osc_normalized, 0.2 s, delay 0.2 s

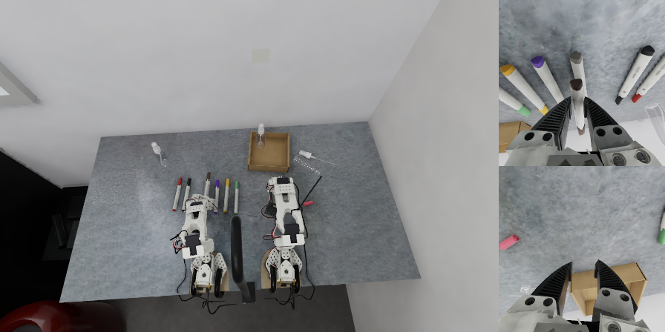R 209 -101 83, 26 1 -97, 34 94 10, 24. L 199 141 43, 47 4 -88, 13 99 11, 11. Camera -135 -18 891, 48 0 -88, -4 -100 -2

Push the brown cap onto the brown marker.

[-0.003, 0.000, -0.001, 0.001, -0.003, -0.014, 0.58, -0.019, 0.037, -0.053, 0.015, 0.049, 0.009, 1.00]
